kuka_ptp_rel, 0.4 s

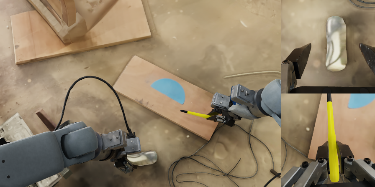R joints -37 58 -16 68 -6 -19 -55, 457 -125 81, 9 46 -89, 98 -20 -1, 13. L joints 27 -40 57 -91 -25 22 20, 325 106 72, 11 -46 -88, -98 -21 -1, 74. Camera 98 79 1196, 36 2 -93, 5 -100 0

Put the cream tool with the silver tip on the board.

R: PTP_REL {A1 4.82, A2 9.96, A3 -1.31, A4 -13.96, A5 -1.47, A6 1.91, A7 3.74}
R: GRIP(0.0)
L: PTP_REL {A1 1.82, A2 -5.08, A3 0.67, A4 7.40, A5 0.42, A6 -2.54, A7 -1.20}
L: GRIP(74.8)
